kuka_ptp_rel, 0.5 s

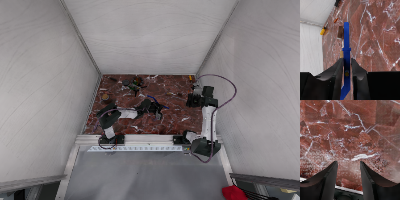R joints -16 60 66 -63 -21 -16, 235 -316 217, 58 21 -79, 16 -98 -13, 36. L joints -56 100 47 36 24 67, 249 -114 136, 17 -95 -28, -53 14 -83, 10. Camera -178 4 964, 51 -1 -86, 0 -100 1

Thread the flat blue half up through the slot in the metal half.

R: PTP_REL {A1 -3.65, A2 5.13, A3 -3.90, A4 -3.54, A5 -18.59, A6 -14.19}
R: GRIP(35.9)
L: GRIP(0.0)
